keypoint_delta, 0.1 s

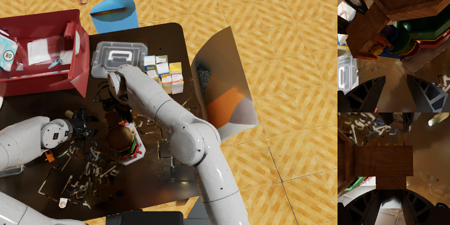R -192 1001 406, -21 98 -6, -42 -3 91, 24. L -307 1021 363, 40 83 39, -16 48 -86, 44. Camera 1194, -1 92 38, 100 1 0

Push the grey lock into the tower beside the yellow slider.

R497501497497499506502500494 L500500500499502496501498504
